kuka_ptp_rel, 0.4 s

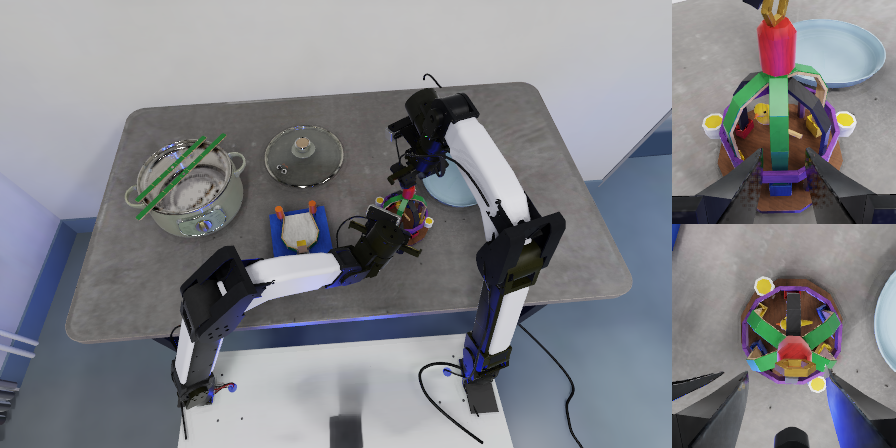R joints 15 107 113 -82 -3 -13, 379 -194 200, 16 10 -98, 47 -88 -2, 46. L joints -64 116 76 9 -28 -15, 316 -154 121, 74 -47 -48, -54 -84 0, 26. Camera -118 -3 891, 50 -2 -87, -7 -100 -2

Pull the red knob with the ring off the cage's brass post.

R: PTP_REL {A1 -0.16, A2 -0.39, A3 -9.17, A4 8.49, A5 -0.05, A6 -0.20}
R: GRIP(46.4)
L: PTP_REL {A1 1.54, A2 7.55, A3 -1.08, A4 17.77, A5 -0.48, A6 4.64}
L: GRIP(25.6)
